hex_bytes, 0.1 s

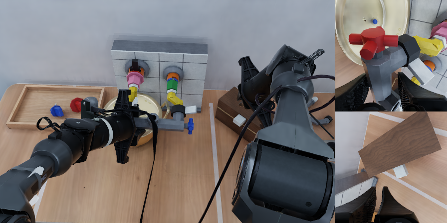R 186 539 485, -11 88 45, 26 47 -84, 10. L -67 571 445, 44 61 66, 5 -75 66, 41. Camera 702, 0 77 64, 100 0 0

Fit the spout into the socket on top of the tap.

90482687D8698896B6D4E7FE8007BC80080080089F
